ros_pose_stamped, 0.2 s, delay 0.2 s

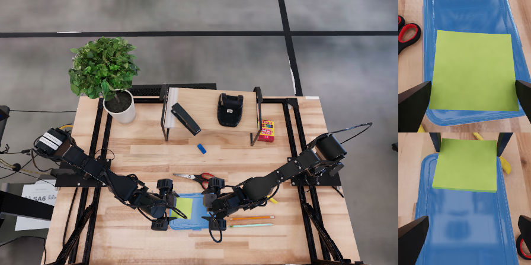R -155 -16 122, 1 64 -77, 100 -1 1, 79. L -157 94 98, -4 -61 -79, -100 7 0, 74. Camera -291 14 1051, 42 -1 -91, -1 -100 1
right_pose: {position: {x: -0.1554, y: -0.0159, z: 0.1215}, orientation: {x: -0.667, y: -0.663, z: -0.244, w: 0.236}}
right_gripper: {position: 0.0794}
left_pose: {position: {x: -0.1567, y: 0.0945, z: 0.0984}, orientation: {x: 0.645, y: -0.693, z: 0.219, w: 0.236}}
left_gripper: {position: 0.0742}

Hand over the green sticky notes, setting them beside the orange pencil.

right_pose: {position: {x: -0.1554, y: -0.0159, z: 0.1215}, orientation: {x: -0.667, y: -0.663, z: -0.244, w: 0.237}}
right_gripper: {position: 0.0796}
left_pose: {position: {x: -0.1568, y: 0.0830, z: 0.0994}, orientation: {x: 0.653, y: -0.686, z: 0.222, w: 0.234}}
left_gripper: {position: 0.0578}
